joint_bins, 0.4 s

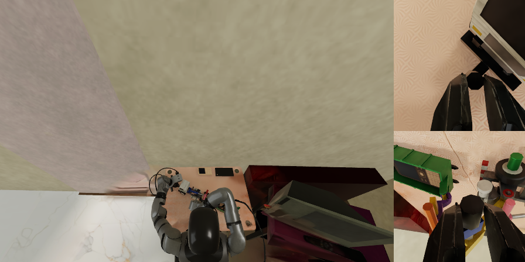R joints -121 -11 106 -26 16 53 72, 202 -30 123, 25 -42 -87, 39 87 -31, 18. L joints -53 43 -25 38 9 21 -71, 356 172 45, 19 -46 -87, -93 -37 -1, 13. Camera -55 50 1145, 64 0 -77, 2 -100 2

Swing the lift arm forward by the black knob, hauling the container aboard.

124 144 123 171 127 101 142 0 128 128 128 128 128 128 128 0
